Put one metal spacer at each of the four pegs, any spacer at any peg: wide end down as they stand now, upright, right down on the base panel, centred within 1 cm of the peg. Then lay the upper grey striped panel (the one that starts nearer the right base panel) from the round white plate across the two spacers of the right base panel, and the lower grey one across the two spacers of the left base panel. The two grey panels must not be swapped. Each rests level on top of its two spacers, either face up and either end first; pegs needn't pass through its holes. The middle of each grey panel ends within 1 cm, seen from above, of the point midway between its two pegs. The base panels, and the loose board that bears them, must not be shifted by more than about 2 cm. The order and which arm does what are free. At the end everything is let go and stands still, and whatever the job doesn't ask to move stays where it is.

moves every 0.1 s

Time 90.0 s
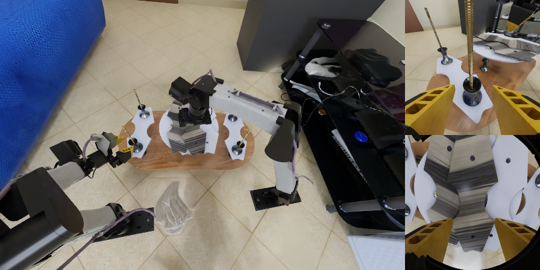C560 R503636345494596527598501520072 L436645323560531574578499437058

R498494503503500500500
R500499502
hold
hold
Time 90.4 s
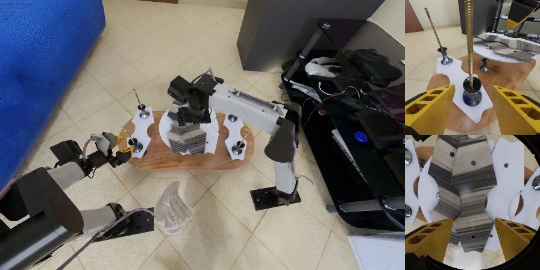C560 R502635346494596529598500520072 L436645323560531574578499437058

hold
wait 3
R500504502500500500506
R500508505500500500506
R501518510500501500509
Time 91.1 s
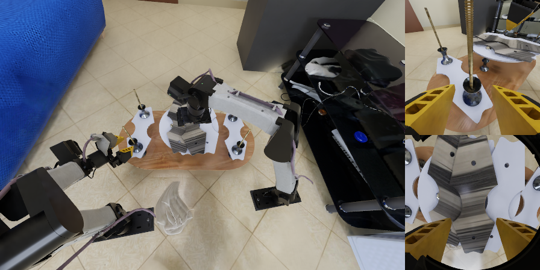C560 R502636346493595530598501520079 L436645323560531574578499437058

R501528515500501500506
R505534513499501499505
R509535511498501497500
R509529506498500497500
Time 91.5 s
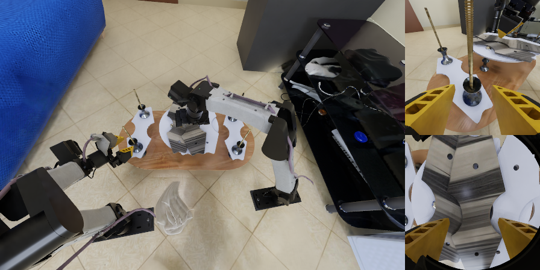C560 R500643350492595531598502518085 L436645323560531574578499437058

R506524503
R506520502
R506517501498499498500
R507514501498499498500
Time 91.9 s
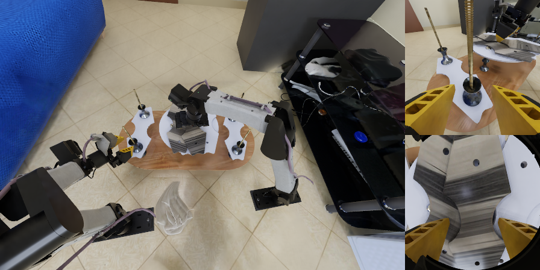C560 R500647350493595531598502518085 L436645323560531574578499437058

R507511501
R507510501 L502493503500502500500
R507509501 L503486506500504501500
R506509501 L506472513501507502500
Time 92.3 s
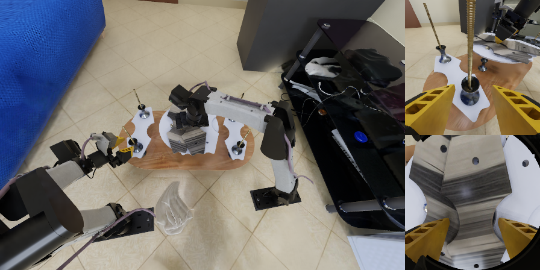C560 R501648350493595530598501518085 L436644323562532572577493437058

R505507501 L508460519504510504500
R502504500 L511455520506511505500
R501502499499500500460 L515454518507512506506
R500502499499500500460 L518453517507513506506
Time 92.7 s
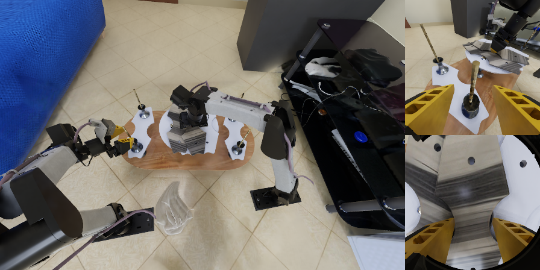C560 R502649351494595530598500518063 L440633328569533565570492429062

R499502498499500500460 L520452516507514506500
R499502498499500500460 L514463513507510506500
R499502498499500500460 L518467513507511505500
R499502498499500500460 L524469513504513504500
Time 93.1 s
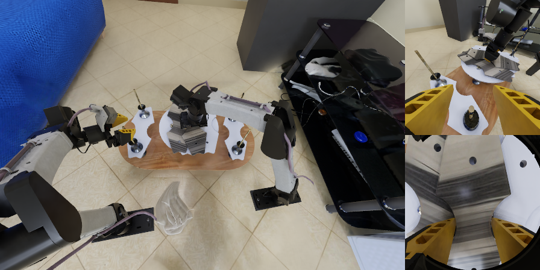C560 R502649351494595530598500518061 L445622332575533557562496422063

R500502498 L529465516503515504500
R500501498 L520474513504511504500
R500499498 L522479514504511503506
R501496498 L528481515502513503506
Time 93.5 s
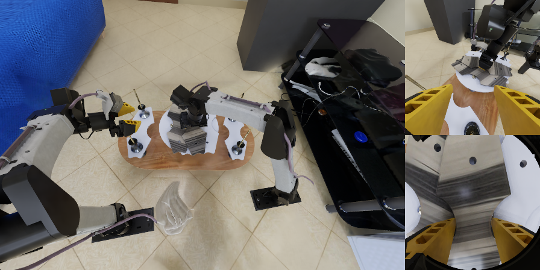C560 R502649351494595530598500518061 L453614336581534547551496414067

R502493498 L535478518502516503500
R501493498 L526482514503512503500
R503483498 L526485514504512503500
R506473498 L531485514503513503500
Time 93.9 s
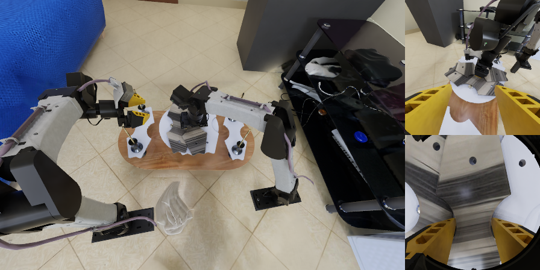C560 R503648351496596529598499519061 L462609341587534535539496408069

R507464498501501502490 L539484517503516503500
R503465501502501504490 L529487513503512502500
R507454503504502505490 L528489512503511502506
R513443505505503506490 L530489511503511502506
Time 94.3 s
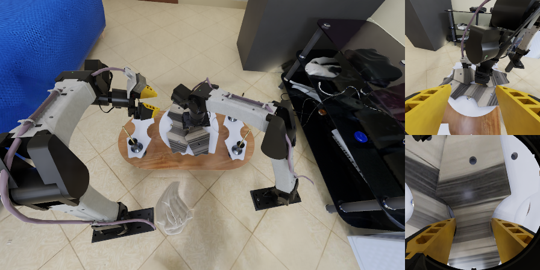C560 R506646348500597525598495519061 L471605346591535523526496404073

R518432507506504508490 L538487513503513502500
R511435510508503509490 L530490510503510502500
R513433510510503510490 L522493507503508502500
R517434508509503509490 L516494505502506502500
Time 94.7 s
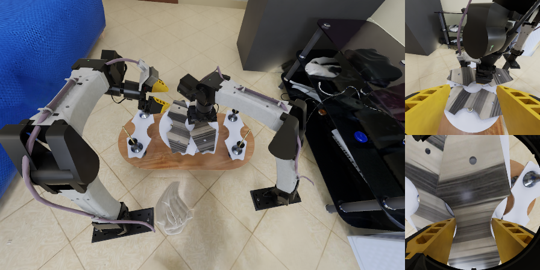C560 R512636348500597524599497515061 L480602349593535515517496401074

R524433507508503508490 L517495505503506501500
R519438508509503508490 L515496503503505501500
R520438507510502508490 L511498501502504501500
R524439505510502507490 L507497500502503501500
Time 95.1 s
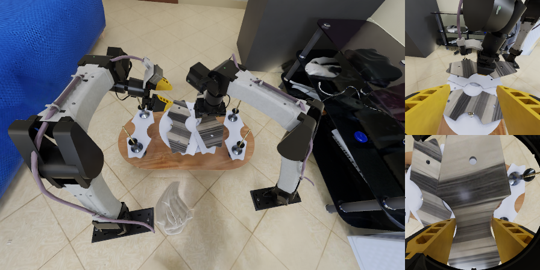C560 R519626349499597525599498512061 L483601350593535512514497401074

R530436505509502507490 L506498500502502501500
R525441506510502508490 L506498500502502501500
R527445507510502508490 L506499499
R533450505509502506490 L506499499
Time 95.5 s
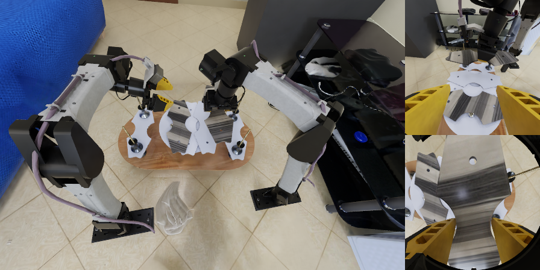C560 R527617350498596526600500509061 L483601350593535511513498401074

R540451505508503505490 L505499500
R532455504509502505490 L502500500
R534465504508502503490
R538475504505503501490
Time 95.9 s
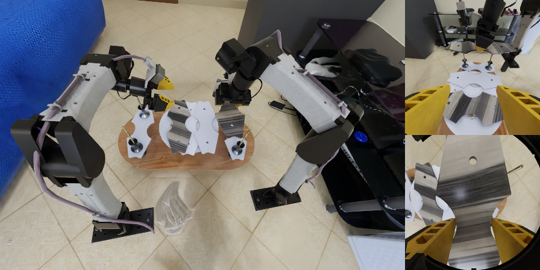C560 R537610352497596528600502504061 L484601350593536511512499401074

R543483504503504499490
R535484502504503499490
R527488499504501500490
R523490497504500500490
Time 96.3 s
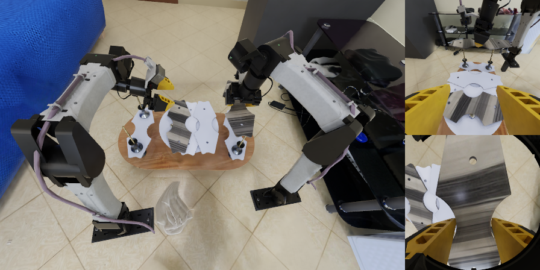C560 R547612353501597525600499500061 L484601350593536511512499401074

R522490499505500501490
R519489500505500501490
R516487500506500501490
R513486500506499502490
